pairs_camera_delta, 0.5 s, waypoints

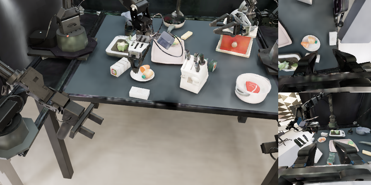R 281 -244 936, -99 9 6, 0 -57 82, 54. L -3 -98 906, 3 76 65, -28 63 -73, 54. Camera 615, 0 -76 -65

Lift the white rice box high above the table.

R: position x=-5 y=-4 z=-6 rotation rx=+3.4 ry=-1.7 rz=+3.0 | L: position x=+0 y=+3 z=-14 rotation rx=+0.4 ry=-0.4 rz=+0.9
